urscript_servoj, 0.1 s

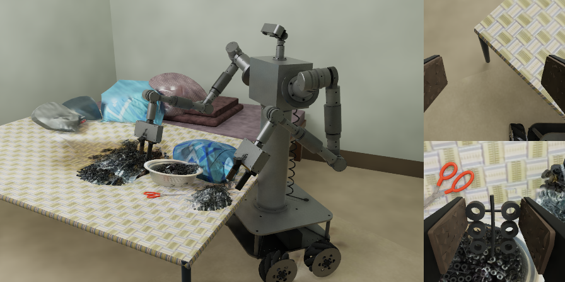R joints 145 -108 -69 -63 0 94 -23, 610 -156 189, 23 12 -96, 59 -81 4, 42. L joints 93 113 -86 -136 8 94 -12, 372 439 270, 57 0 -82, 2 -100 1, 78. Camera 890 1615 902, -32 -88 -34, -94 34 0
servoj([2.5389, -1.8920, -1.2098, -1.0925, 0.0049, 1.6451, -0.4069]) # right
rq_move(118) # right
servoj([1.6264, 1.9708, -1.5010, -2.3682, 0.1341, 1.6393, -0.2177]) # left
rq_move(0) # left

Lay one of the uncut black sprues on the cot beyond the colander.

servoj([2.5414, -1.8880, -1.2341, -1.0213, 0.0253, 1.5305, -0.3815]) # right
rq_move(131) # right
